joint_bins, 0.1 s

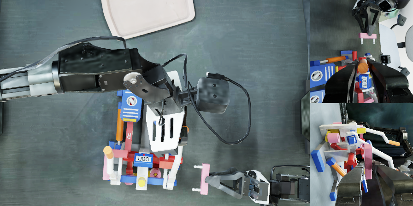R joints 51 21 61 -124 88 85, -138 -124 120, 7 100 3, 1 -3 100, 11. L joints 9 18 -13 -38 65 14, -39 -55 222, -50 -43 -75, -85 5 53, 13. Camera 3 6 871, 3 -2 -100, 0 -100 2

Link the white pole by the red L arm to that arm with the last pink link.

128 128 128 128 128 128 0 121 124 129 140 124 120 2
